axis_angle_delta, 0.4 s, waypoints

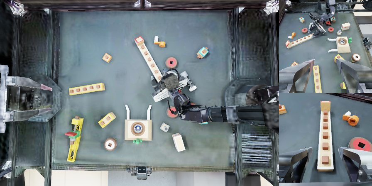R 103 -74 38, 75 42 -51, 49 -87 0, 51. L -1 254 307, -2 -79 -62, -100 2 0, 43. Camera -1 1 700, 4 2 -100, 1 -100 -2

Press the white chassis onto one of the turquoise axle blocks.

right position: 0.3 0.0 0.0; rotation: 0.72 -0.19 -0.67 0.6; gripper: 5.2
left position: 0.1 -0.2 0.0; rotation: 0.53 0.25 0.81 0.5; gripper: 4.4
